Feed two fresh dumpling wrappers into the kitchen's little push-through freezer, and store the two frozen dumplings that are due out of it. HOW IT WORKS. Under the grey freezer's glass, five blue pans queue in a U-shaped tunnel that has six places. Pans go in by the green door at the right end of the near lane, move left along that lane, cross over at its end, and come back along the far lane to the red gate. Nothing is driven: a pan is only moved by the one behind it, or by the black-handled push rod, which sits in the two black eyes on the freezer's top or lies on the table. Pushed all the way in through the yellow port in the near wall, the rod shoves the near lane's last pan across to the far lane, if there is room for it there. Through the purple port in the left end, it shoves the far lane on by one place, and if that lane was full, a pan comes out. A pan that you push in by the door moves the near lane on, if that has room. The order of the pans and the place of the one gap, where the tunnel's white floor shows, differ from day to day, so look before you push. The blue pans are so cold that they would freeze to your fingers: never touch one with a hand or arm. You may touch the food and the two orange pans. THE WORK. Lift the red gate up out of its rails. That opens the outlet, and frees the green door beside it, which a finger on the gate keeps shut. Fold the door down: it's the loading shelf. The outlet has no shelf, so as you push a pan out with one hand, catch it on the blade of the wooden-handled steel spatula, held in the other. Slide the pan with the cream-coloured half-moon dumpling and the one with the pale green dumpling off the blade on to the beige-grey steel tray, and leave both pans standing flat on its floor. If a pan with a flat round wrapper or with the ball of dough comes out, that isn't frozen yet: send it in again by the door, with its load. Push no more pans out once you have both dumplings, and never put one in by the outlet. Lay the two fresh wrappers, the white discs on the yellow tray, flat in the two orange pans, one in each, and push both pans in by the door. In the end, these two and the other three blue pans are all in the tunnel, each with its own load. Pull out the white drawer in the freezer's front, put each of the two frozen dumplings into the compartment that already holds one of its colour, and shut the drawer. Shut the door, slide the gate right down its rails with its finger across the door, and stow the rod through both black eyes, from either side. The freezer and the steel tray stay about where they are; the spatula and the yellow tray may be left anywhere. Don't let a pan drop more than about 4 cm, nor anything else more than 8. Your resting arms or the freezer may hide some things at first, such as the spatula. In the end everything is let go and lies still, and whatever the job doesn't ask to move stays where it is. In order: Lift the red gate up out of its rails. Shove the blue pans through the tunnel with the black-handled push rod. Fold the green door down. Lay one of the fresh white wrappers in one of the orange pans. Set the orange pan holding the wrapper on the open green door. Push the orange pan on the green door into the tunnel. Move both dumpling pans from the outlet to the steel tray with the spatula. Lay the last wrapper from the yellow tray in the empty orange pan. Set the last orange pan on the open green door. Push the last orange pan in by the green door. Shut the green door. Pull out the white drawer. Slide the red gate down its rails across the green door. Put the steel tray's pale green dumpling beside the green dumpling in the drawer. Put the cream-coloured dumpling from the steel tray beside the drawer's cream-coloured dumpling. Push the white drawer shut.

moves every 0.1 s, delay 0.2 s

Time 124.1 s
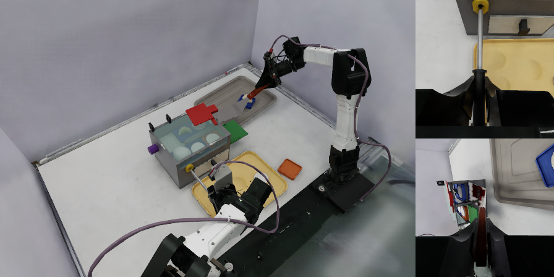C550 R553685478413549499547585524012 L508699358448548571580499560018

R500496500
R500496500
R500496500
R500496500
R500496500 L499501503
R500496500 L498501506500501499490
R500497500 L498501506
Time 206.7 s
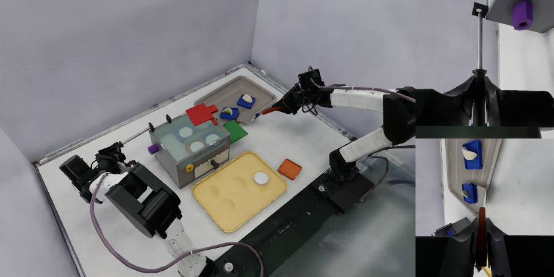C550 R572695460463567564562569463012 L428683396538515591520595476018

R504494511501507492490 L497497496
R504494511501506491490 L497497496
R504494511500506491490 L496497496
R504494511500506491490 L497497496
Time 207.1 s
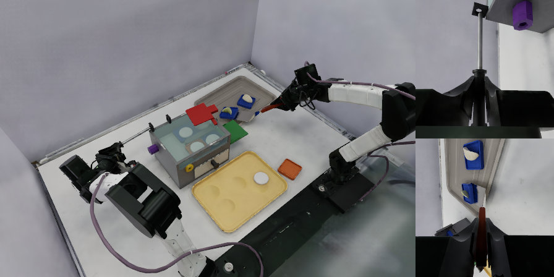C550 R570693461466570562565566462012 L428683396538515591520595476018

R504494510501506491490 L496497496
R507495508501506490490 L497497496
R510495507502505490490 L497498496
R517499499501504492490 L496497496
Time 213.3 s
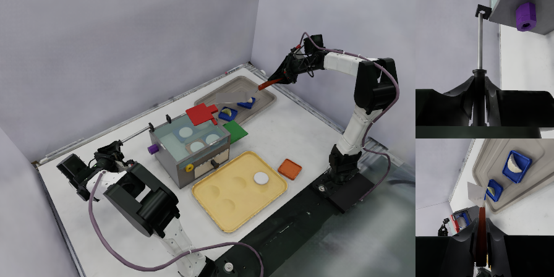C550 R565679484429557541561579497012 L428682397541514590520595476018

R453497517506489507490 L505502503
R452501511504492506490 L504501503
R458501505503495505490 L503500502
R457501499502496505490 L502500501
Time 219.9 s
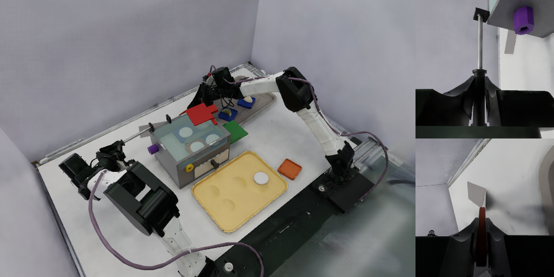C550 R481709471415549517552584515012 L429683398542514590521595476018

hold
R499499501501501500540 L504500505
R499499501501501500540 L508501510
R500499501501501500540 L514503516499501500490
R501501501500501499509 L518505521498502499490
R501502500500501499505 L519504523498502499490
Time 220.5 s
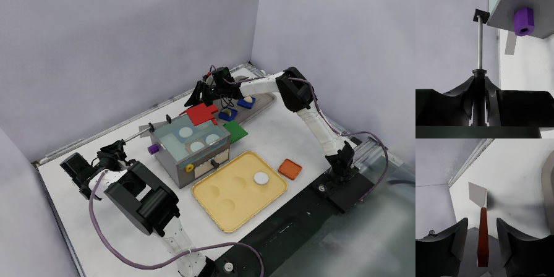C550 R481708471414548518551585516051 L430683399543513589520595476018

R502502500 L518503523498502499490
R509499500500499498500 L514503517
R517496500499498498500 L510502512499500499490
R529490503499498497500 L507501508
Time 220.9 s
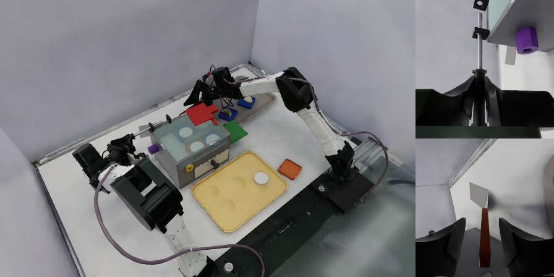C550 R481708471414547518550585516057 L438683406547514587519595474018

R539483503498498497500 L506499506
R548473507499499497500 L507499507
R550463509 L508499508
R549459506500498499521 L508499508
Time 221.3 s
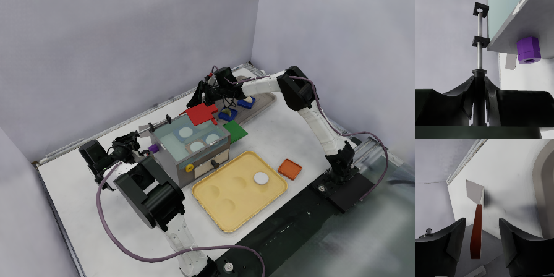C550 R485709472414549516551584516057 L440683408548514587519595474018

R547464500500497498521 L507500507
R538467484500492495515 L506500506
R531469472502487492500 L504500505
R523470465502485491500 L502500504
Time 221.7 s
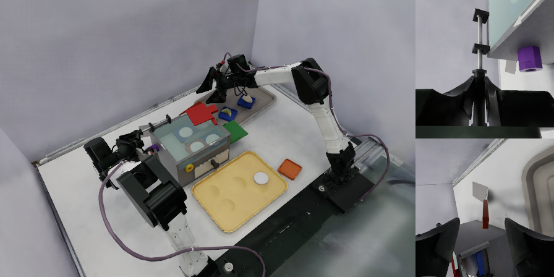C550 R497696478413546519550585519077 L443683411548514587519595474018

R523470458504483490500 L500500502500499500490
R524468455505482490500
R523470455505482491500 L499500500501500500490
R527474453506482490500
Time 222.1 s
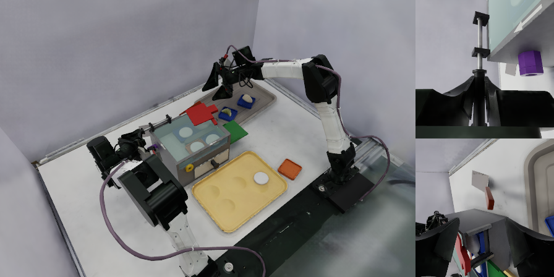C550 R503689472415551512552581528078 L444683411548514587519595474018

R531480452506483489500
R533487454505485488500
R536491452506485487500
R539496450507485486500
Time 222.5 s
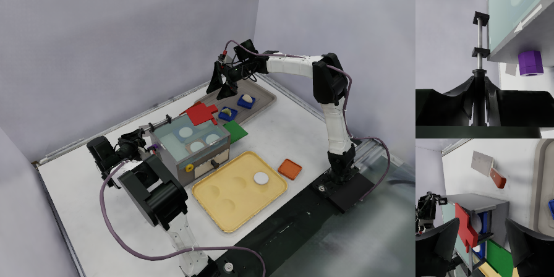C550 R507682462417556504552574543078 L444683411548514587519595474018

R539502453506487486500
R540506453506487485500
R541507453507487485500
R540510455506487486500
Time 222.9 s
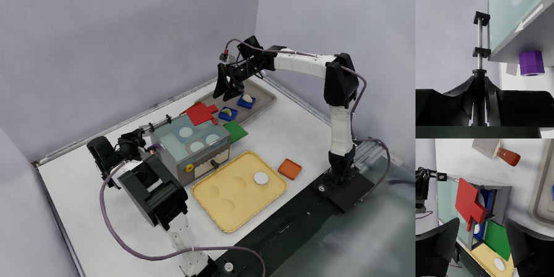C550 R513677451421561499550566557078 L444682412548514587518595475018

R542512452507487486500
R543513452508487486500
R542515455508488486500
R542517455508487486500
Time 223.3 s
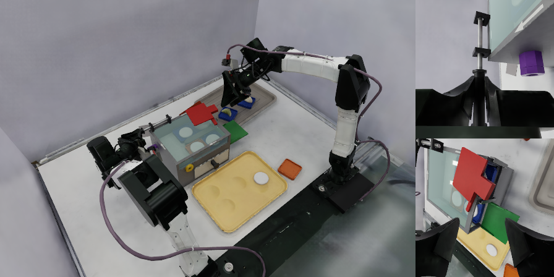C550 R520677440426567495546556569078 L444682412548514587519595475018

R542520456509487486500
R542523458508488485500
R540526457510488486500
R538527458513487488500
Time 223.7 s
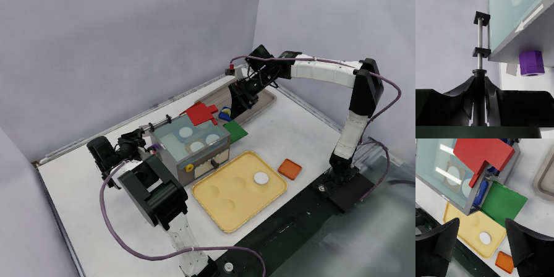C550 R528678427431573494540545580078 L444682412548514587519595475018

R534525468511490489500
R532526471511490490500
R529527475512491490500
R531532473511491489500
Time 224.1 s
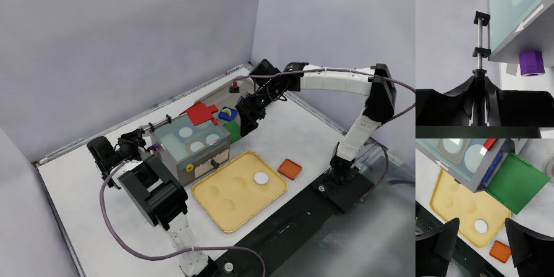C550 R535683415438578493531532589078 L444682412548514587519595475018

R531535470511489488500
R530536473512490489500
R530537476512491489500
R529541477512491489500
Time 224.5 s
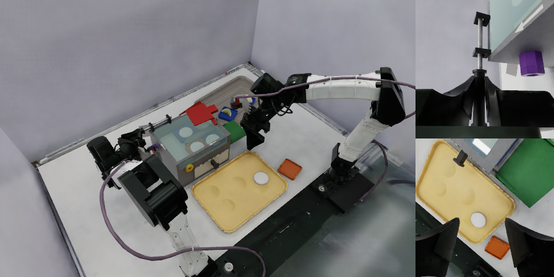C550 R540690406444582495522521595078 L444682412548513587519595475018

R527541481511492489500
R525540484511493489500
R523532490509495491500
R520529494508496492500
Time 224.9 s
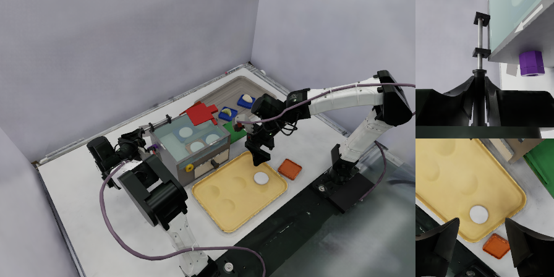C550 R545701397450587497511510599078 L444682412548513587519595475018

R520528496507497492500
R520528496506497491500
R521527496505498491500
R521526498505499491500
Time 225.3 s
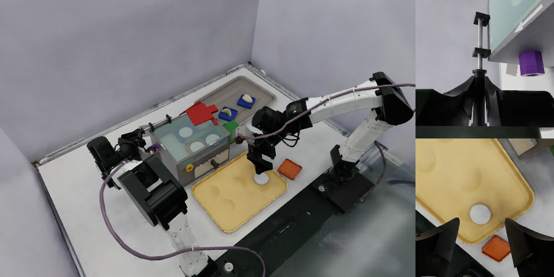C550 R547706393452588499506504600078 L444682412548513587519595475018

R521524499504499491500
R521522499504500491500
R520522499503500491500
R522518500502501491500
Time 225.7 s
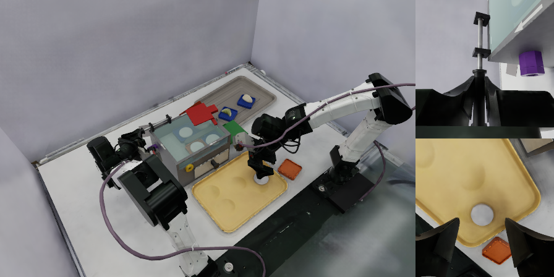C550 R548709391454589501503501600078 L444682412548513587519595475018

R522514500500501491500
R522512501500502492500
R522512501500501492500
R522512501500501492500
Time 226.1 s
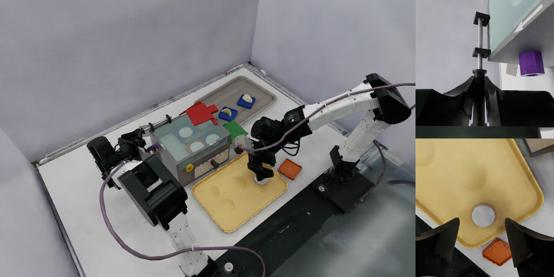C550 R548711390454589501501500600078 L444683412548513587519595475018

R522512502500501492500
R522512502500502492500
R522512501500502492500
R522512501500502492500
R522512502500501492500
R522512502500501492500
R522512501500501492500
R522512501500502492500
R522512501500502492500
R522512501500502492500
R500500500500500500500
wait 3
R508504500500501497500
R519510501500501493500
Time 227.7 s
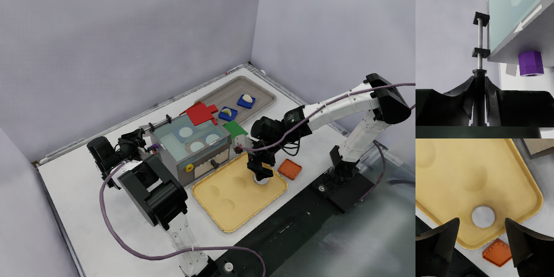C550 R547711390453588501501500600078 L444683412548513587519595475018

R525513501500501491500
R524513501500501491500
R523512501500501491500
R519509501500501493500
R517508501500501494500
R517507501500501494500
